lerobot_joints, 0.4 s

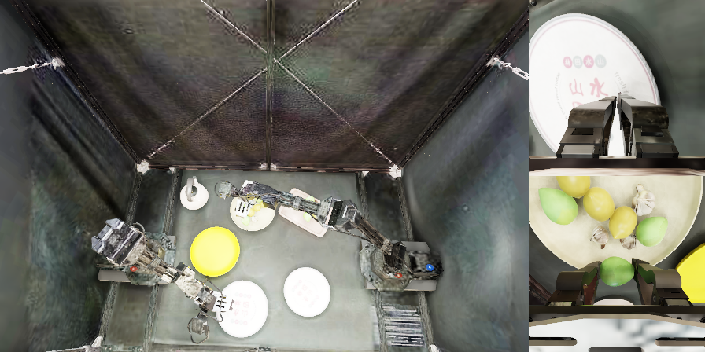R joints -22 47 -37 3 60 -11, 223 114 66, 8 32 -95, -98 21 -1, 40. L joints -28 7 48 4 7 70, -172 142 17, -21 -41 -89, 17 88 -45, 0. Camera -233 1 1252, 45 1 -89, 3 -100 0
{"right_j1.pos": -22.2, "right_j2.pos": 46.9, "right_j3.pos": -36.7, "right_j4.pos": 3.0, "right_j5.pos": 59.7, "right_j6.pos": -10.5, "right_grip.pos": 76, "left_j1.pos": -27.9, "left_j2.pos": 7.2, "left_j3.pos": 48.4, "left_j4.pos": 4.0, "left_j5.pos": 6.6, "left_j6.pos": 69.8, "left_grip.pos": 0}

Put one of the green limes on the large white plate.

{"right_j1.pos": -22.3, "right_j2.pos": 45.7, "right_j3.pos": -36.0, "right_j4.pos": 3.0, "right_j5.pos": 59.6, "right_j6.pos": -10.5, "right_grip.pos": 0, "left_j1.pos": -27.9, "left_j2.pos": 7.8, "left_j3.pos": 48.7, "left_j4.pos": 4.2, "left_j5.pos": 7.5, "left_j6.pos": 69.7, "left_grip.pos": 0}
